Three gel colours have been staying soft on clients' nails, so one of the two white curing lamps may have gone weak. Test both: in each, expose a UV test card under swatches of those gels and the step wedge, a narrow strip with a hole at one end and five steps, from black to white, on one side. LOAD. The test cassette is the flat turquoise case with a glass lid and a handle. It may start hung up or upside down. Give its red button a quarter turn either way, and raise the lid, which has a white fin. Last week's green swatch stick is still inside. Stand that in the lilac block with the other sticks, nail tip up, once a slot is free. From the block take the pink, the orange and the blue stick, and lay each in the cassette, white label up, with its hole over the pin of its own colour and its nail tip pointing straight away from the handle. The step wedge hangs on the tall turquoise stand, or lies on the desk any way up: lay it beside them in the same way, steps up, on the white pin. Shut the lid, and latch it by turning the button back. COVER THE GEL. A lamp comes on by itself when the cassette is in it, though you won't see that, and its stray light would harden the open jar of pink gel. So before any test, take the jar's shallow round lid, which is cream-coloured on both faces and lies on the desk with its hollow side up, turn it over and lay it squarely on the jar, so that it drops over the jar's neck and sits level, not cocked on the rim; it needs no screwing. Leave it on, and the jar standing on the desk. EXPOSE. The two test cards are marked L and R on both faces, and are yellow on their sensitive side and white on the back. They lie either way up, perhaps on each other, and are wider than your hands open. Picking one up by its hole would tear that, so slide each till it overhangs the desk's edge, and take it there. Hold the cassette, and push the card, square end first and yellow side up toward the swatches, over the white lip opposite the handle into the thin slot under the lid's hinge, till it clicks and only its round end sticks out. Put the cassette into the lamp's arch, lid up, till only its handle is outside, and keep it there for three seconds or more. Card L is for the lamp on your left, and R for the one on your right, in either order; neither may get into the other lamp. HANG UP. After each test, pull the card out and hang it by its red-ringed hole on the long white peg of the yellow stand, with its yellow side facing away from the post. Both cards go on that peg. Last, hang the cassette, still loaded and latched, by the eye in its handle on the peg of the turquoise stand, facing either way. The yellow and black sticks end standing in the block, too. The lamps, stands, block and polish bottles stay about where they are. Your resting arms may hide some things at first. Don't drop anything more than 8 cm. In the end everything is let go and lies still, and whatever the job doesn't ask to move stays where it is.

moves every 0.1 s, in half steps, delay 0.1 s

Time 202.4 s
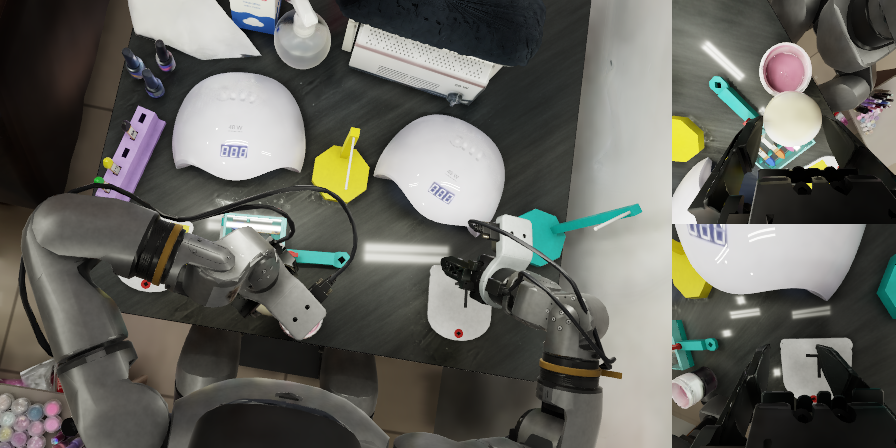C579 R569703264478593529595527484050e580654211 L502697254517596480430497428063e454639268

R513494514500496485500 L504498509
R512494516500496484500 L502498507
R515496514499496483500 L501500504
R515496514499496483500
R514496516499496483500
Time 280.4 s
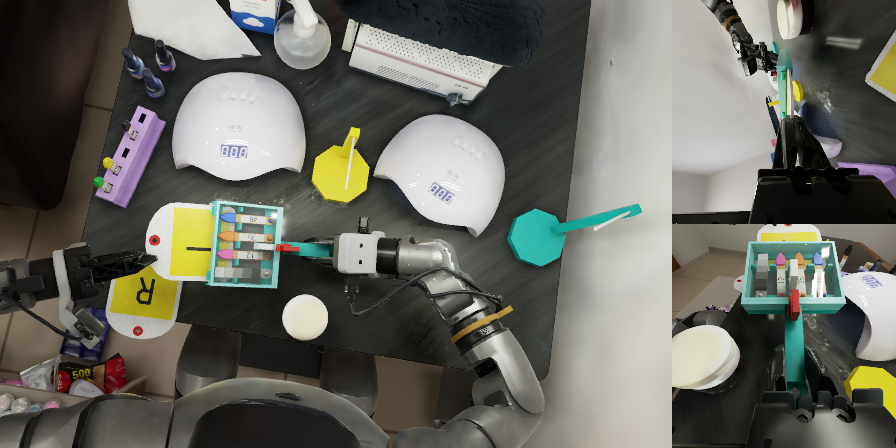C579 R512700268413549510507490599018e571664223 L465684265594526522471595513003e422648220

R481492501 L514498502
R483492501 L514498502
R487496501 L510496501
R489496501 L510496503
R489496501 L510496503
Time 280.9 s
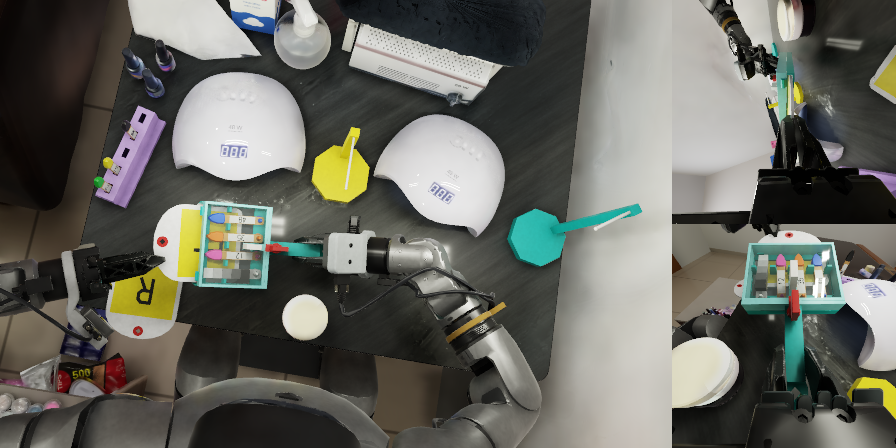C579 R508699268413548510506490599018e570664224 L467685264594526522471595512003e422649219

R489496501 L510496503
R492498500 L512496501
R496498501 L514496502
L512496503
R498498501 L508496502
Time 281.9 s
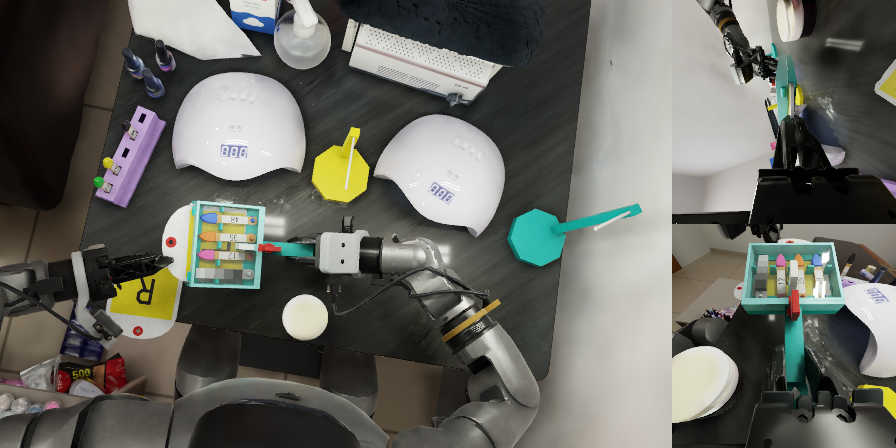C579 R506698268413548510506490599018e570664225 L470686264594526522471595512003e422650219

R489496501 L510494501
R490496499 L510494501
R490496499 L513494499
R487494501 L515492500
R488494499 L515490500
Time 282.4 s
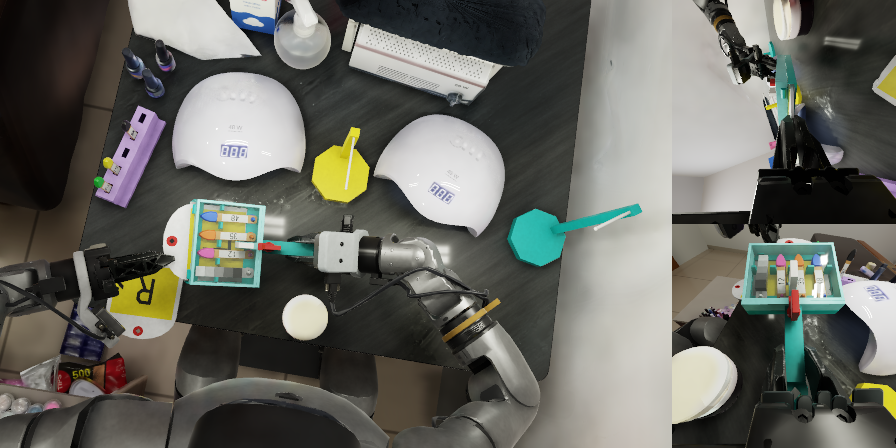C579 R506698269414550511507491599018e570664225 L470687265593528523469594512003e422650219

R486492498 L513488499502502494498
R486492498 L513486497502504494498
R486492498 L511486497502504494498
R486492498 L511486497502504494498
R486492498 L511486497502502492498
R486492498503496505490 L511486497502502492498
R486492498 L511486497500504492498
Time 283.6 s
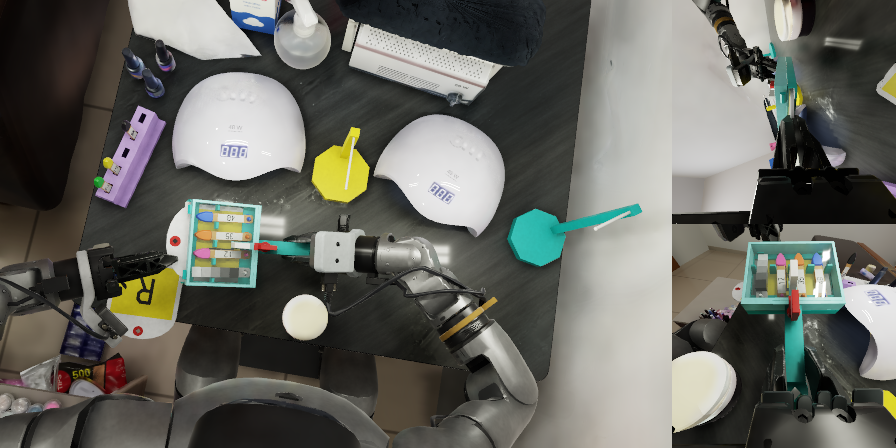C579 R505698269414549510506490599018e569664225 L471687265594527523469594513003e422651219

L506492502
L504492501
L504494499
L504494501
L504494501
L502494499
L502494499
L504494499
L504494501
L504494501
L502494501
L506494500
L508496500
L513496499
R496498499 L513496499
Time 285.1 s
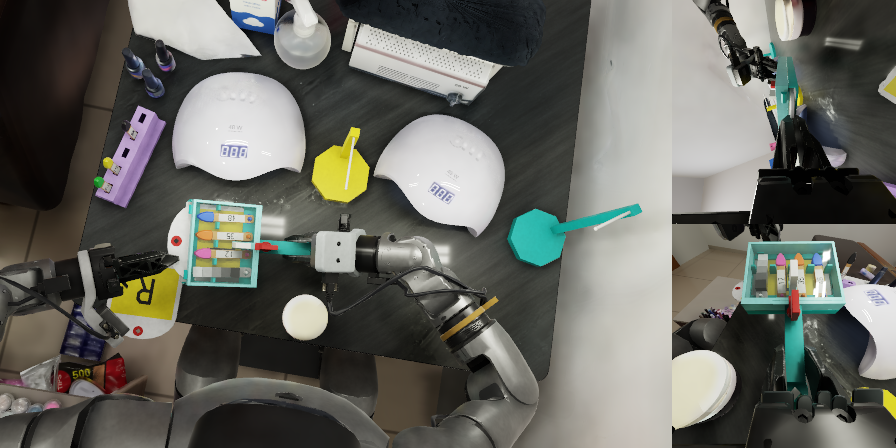C579 R505698269414550510506490599018e570664226 L471686265593527523469594512003e422651219

R494498498 L513496499
R492498498 L511494499
R492496498 L509494498
R492496498 L509494498
R490496497 L509494498
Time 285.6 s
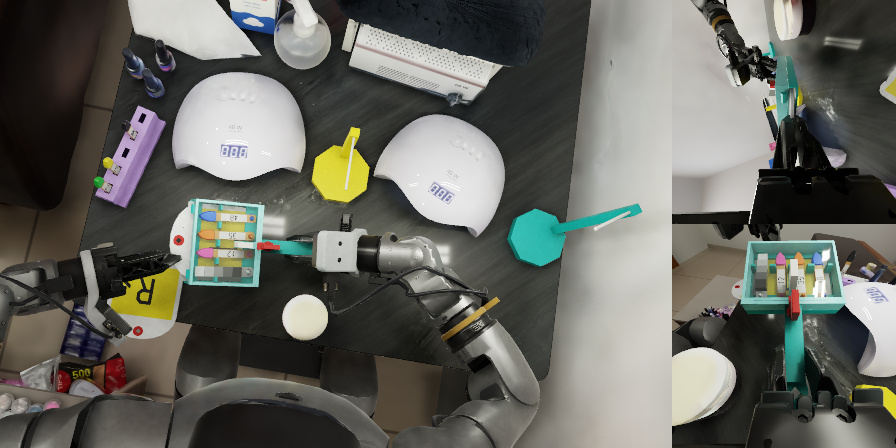C579 R506698269414550510506490599018e570664225 L472687265593528523469594512003e422651219

R490496497 L507494498
R490496497 L507494498
R490496497 L507494498
R490496497 L507494498
R490496497 L507494498
R490496497 L507494498
R490496497 L507494498
R490496497 L507494498
R490496497 L507494498502502494518
R490496497 L507494498502502494518
R494498498 L488496497501500498512
R494496498 L473498492
R494496498 L475502493
L470506496500500508500
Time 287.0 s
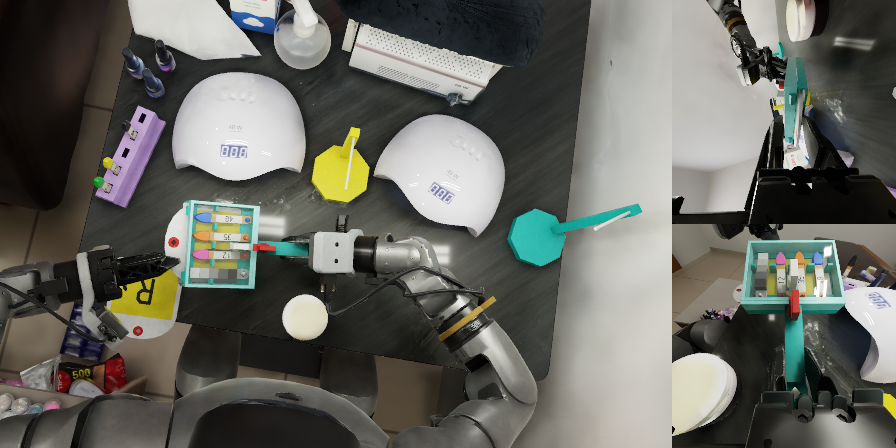C579 R504697268413548509505490599018e569665226 L472683264595521522476596513020e422650218

L468508497499500510500
R505504504 L463510498499498510500
R507504504 L473512501501498511500
R508504502 L477512500501498511500
R506504502 L475510499499498510500
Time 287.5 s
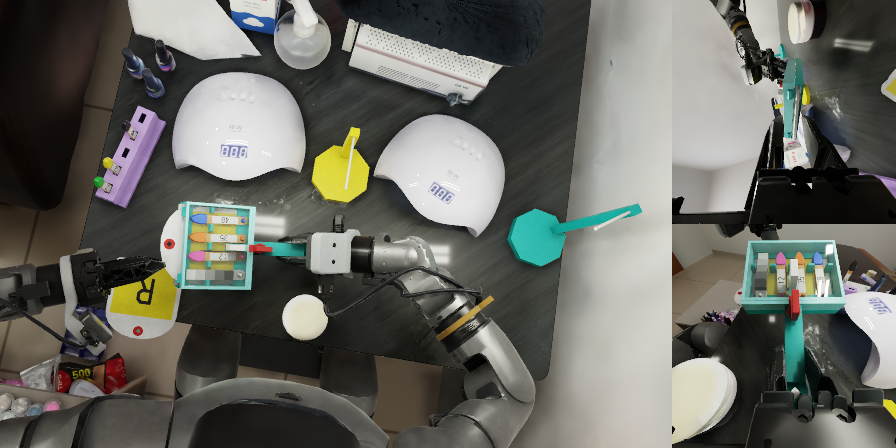C579 R503697268412547509505490599018e569665226 L468682263595521521476596513020e422648218

R504502501 L473512499499498510500
L471512500499498510500
L471512498499498510500
L477512500499498510500
L483514501501498511500
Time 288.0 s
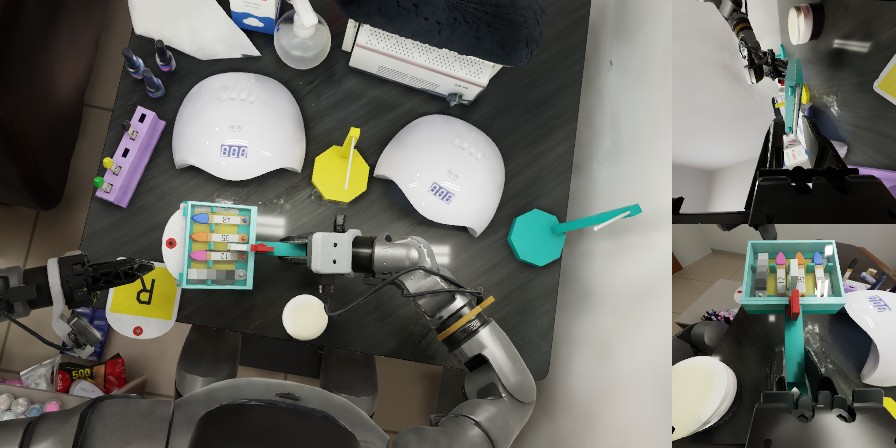C579 R503697268413548509505490599018e569665226 L465681262596520521476596513020e421646218

L487514503501498511500
L487514503499498510500
L489516501499498510500
L489516501499498510500
L491514502500498508500
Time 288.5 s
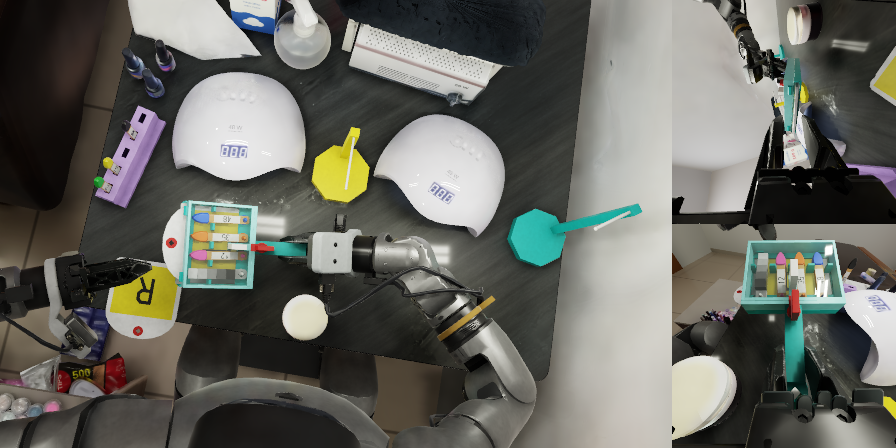C579 R504697268413548510505490599018e569665226 L464682262595522521475596513020e421646218

L493508502
L496504501
hold
hold
hold
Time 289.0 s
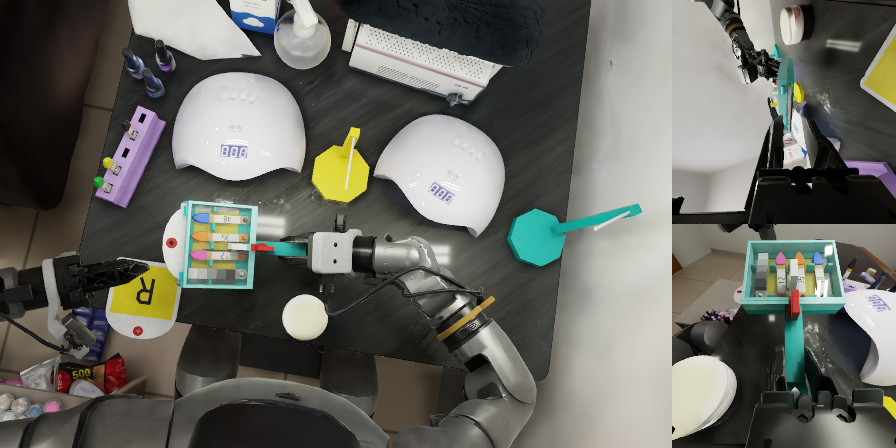C579 R504697268413548510505490599018e569664226 L463683262594525522472595513020e421646218

hold
Re512476516
Re520452533
R497500497e519438545
R492502492e510438546
R499504496e504432551
R511504505e499434548
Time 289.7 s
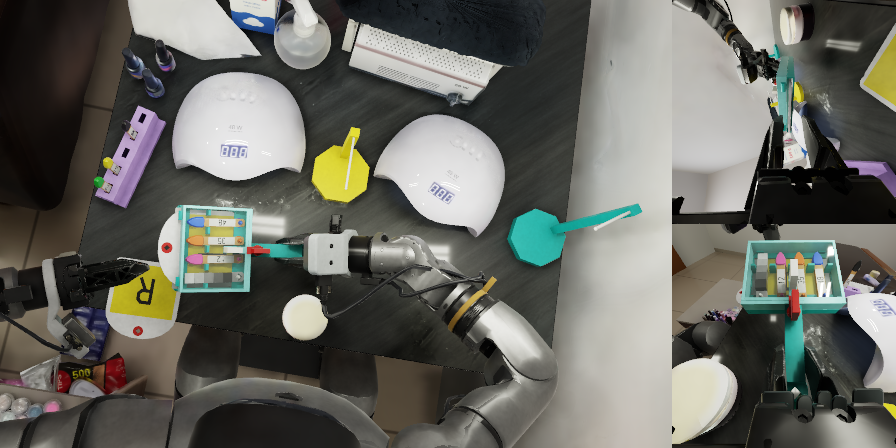C579 R502697267412548507502489599018e572656233 L463683262594525522472595513020e421646218

R518504511499508498490
R517502513499508496490
R514496516503508497490
R508492515505504497490
R504496507
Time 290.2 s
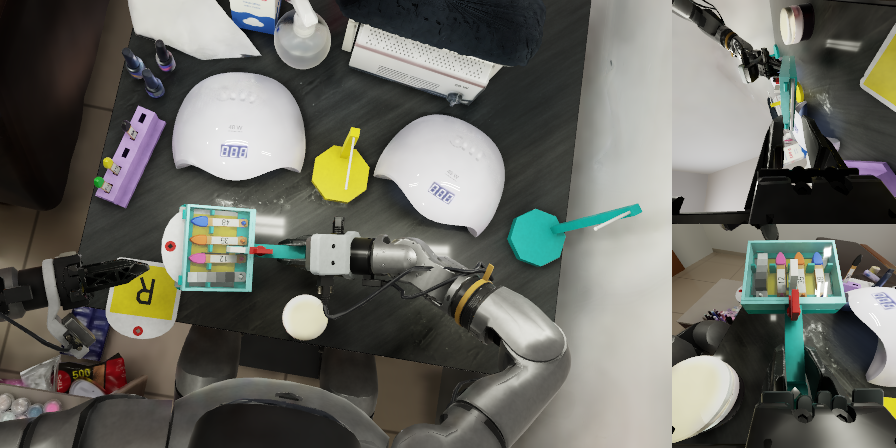C579 R503698267413548508504491599018e572650237 L463683262594525522472595513020e421646218

hold
hold
hold
hold
hold
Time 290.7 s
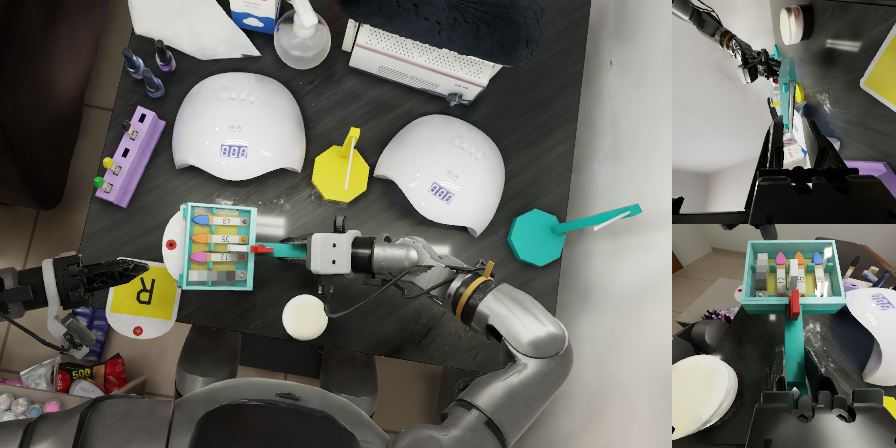C579 R504697268413549509505490599018e572648238 L463683262594525522472595513020e421646218

hold
R509510498495508488490
R516518494489514478490
R513518491487512480490
R510522486485514479490
R511524489484518477490
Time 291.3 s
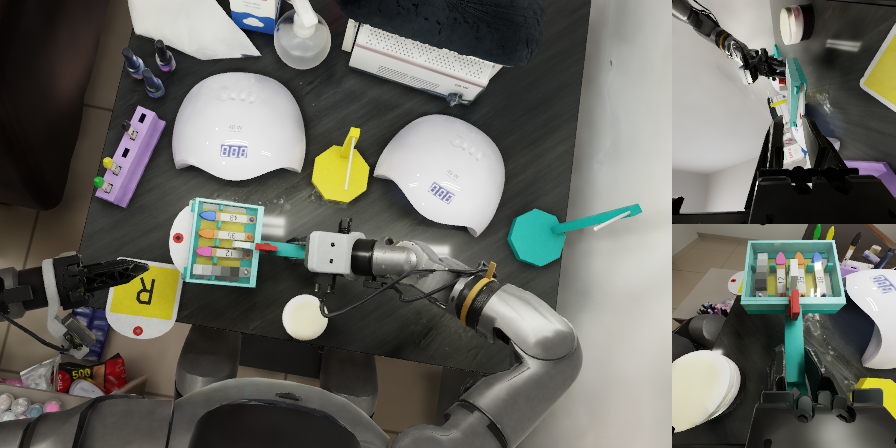C579 R506699268419558512511494599018e572645238 L463683262594525522472595513020e421646218

R511520491487514480490
R509520490486518482490
R508520492485524479490
R506520493484530477490
R502520494483534479490
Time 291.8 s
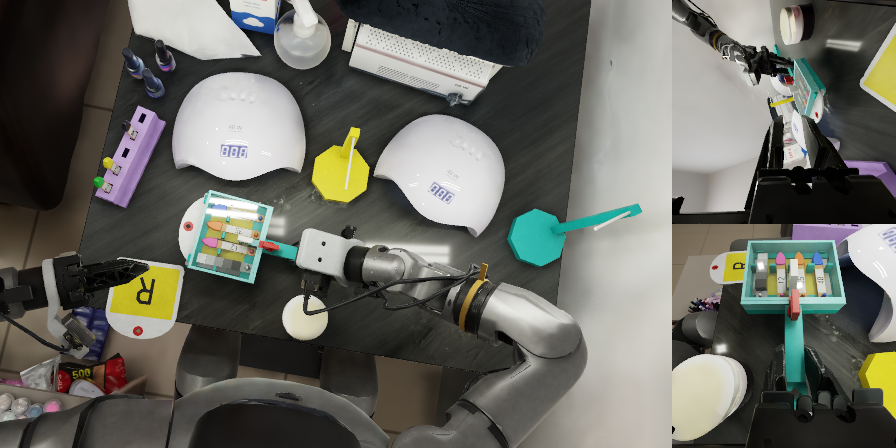C579 R508703267432571518526500596018e572643240 L463683262594525522472595513020e421646218

R495514496488536484490
R491508502491538487490
R493504502496524493490
R494504500497520495490
R493504502499520496490
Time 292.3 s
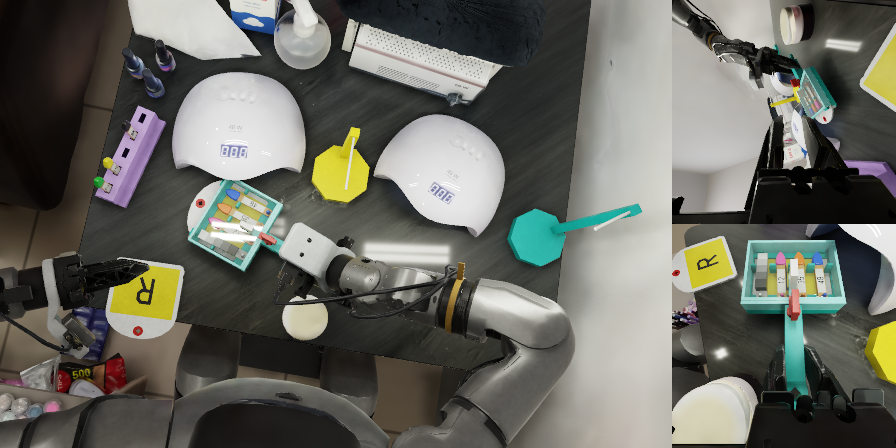C579 R507705268445579529550503587018e570644242 L463683262594525522472595513020e421646218

R487504501497524497490
R492504500499516498490
R492504498499514498490
R492504498501516498490
R488504499500518500490
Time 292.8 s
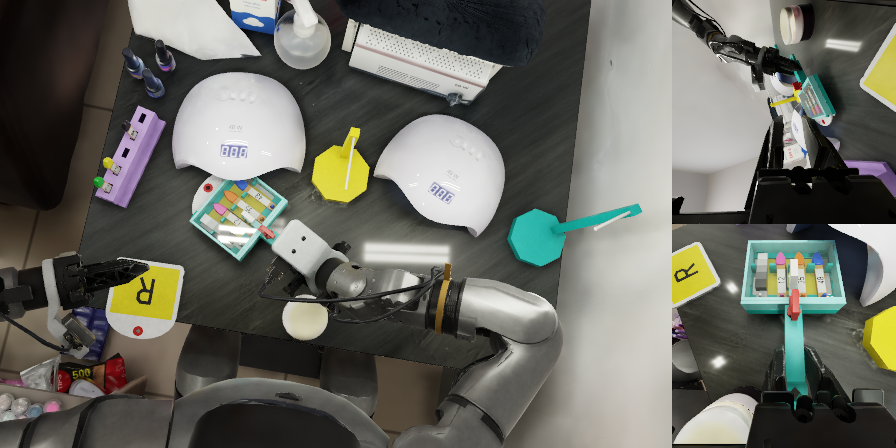C579 R506706269453580536563502578018e567647243 L463683262594525522472595513020e421646218

R488504499500520500490
R487502503502518501490
R487502501502518501490
R489504501502516501490
R489504501502516501490
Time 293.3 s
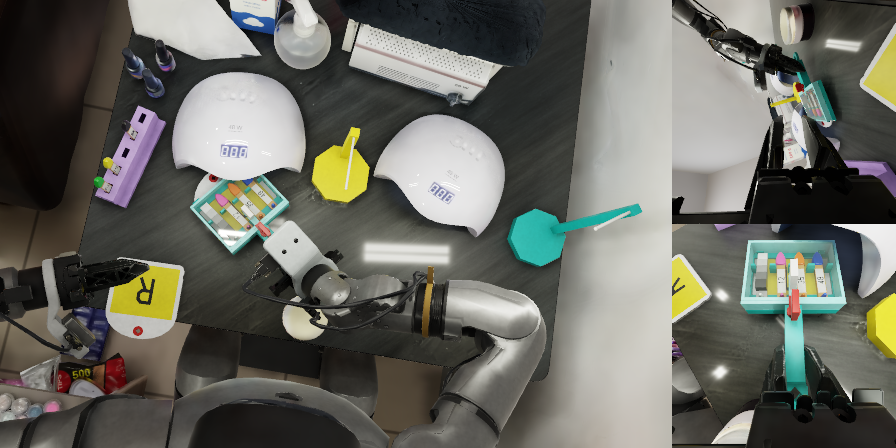C579 R504707269459581543574502567018e565651244 L463683262594525522472595513020e421646218

R489502503504514501490
R491500502504508501490
R496500501
hold
R495500496
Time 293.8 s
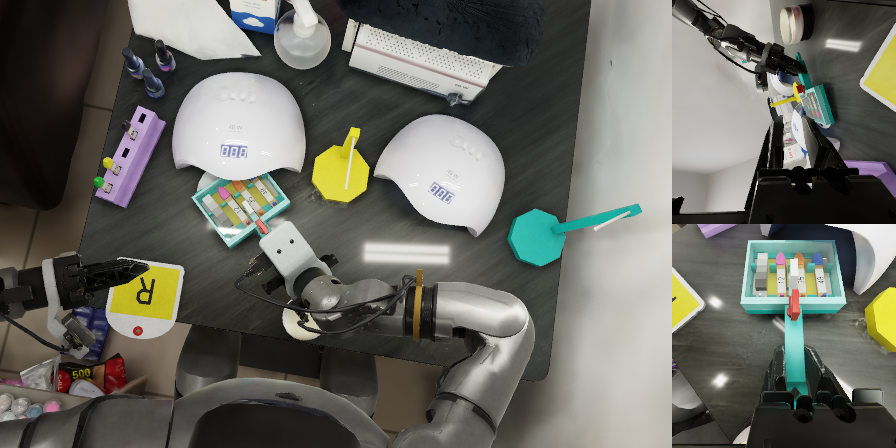C579 R503708269463580547579501561018e563653244 L463683262594525522472595513020e421646218

R494500498
R496498499
hold
hold
hold
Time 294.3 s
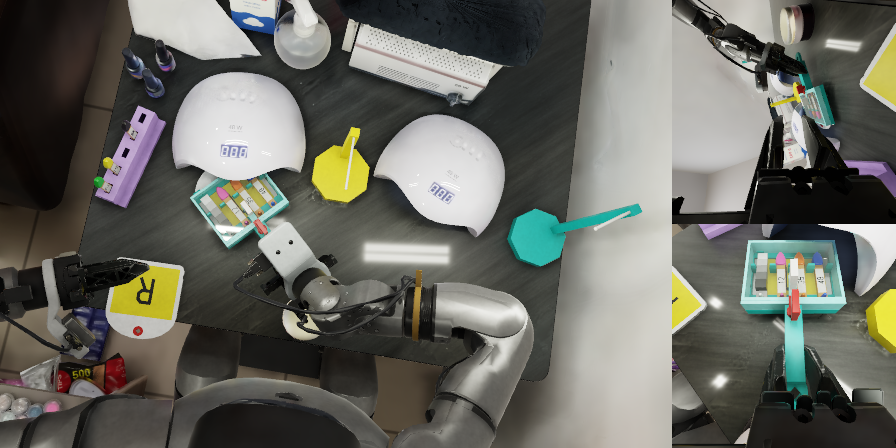C579 R502708269463580547579501561018e563654244 L463683262594525522472595513020e421646218

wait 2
R491504504500516500490
R483508510502532501490
R477510516503540503490
R478508521505540504490
R488506520506532500490
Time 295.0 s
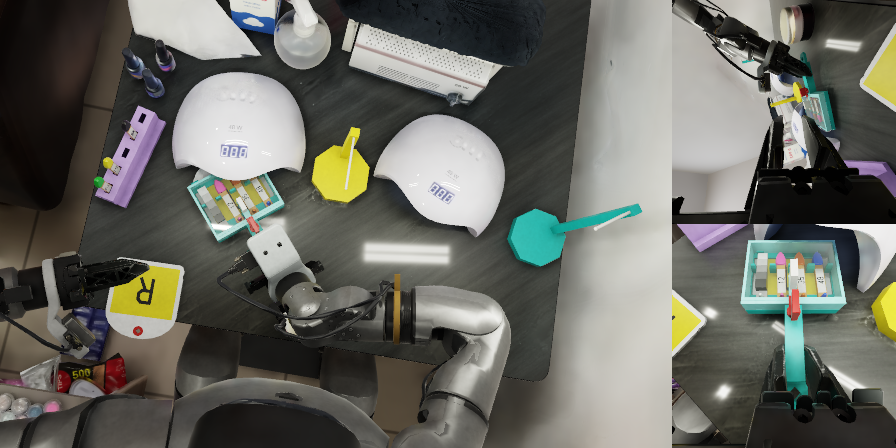C579 R498709270469579553588502548018e558659244 L463683262594525522472595513020e421646218

R490506522504528499490
R483504522506524502490
R484504520506522502490
R487504523506520502490
R486502527506518502490
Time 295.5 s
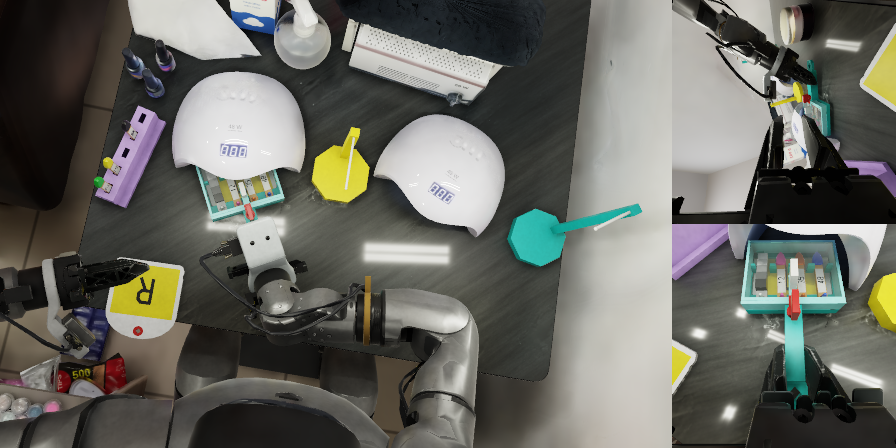C579 R495710274480577561595501531018e551665243 L463683262594525522472595513020e421646218

R483502524504516501490
R489502524502514499490
R494502523502510499490
R495502524502508499490
R494498521502506501490
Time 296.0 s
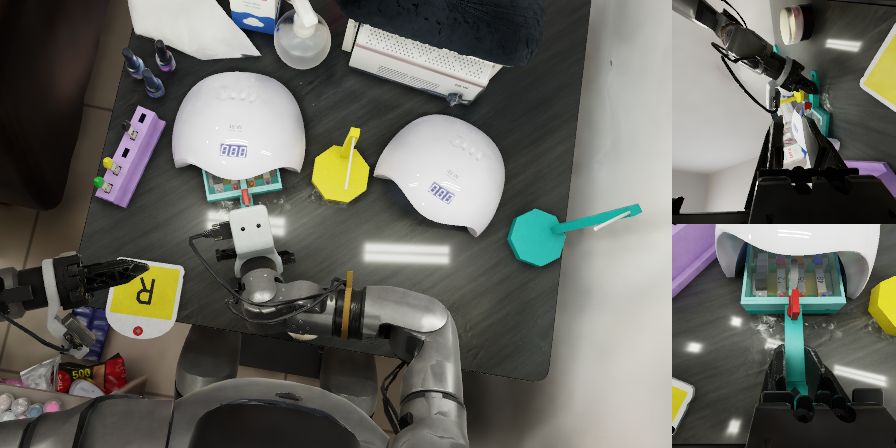C579 R493711280488575565598500518018e544666243 L463683262594525522472595513020e421646218

R493498519
R495498517500502500490
R495498517
R496496515501502498490
R496496513
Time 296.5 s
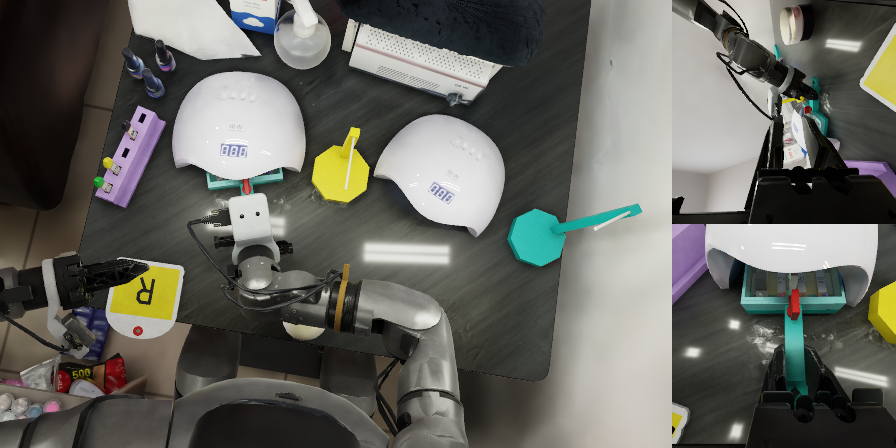C579 R492711284490575565599501515018e542666244 L463683262594525522472595513020e421646218

R495496511
R497498510502500501490
R497498512
R497496512502502501490
R498496514
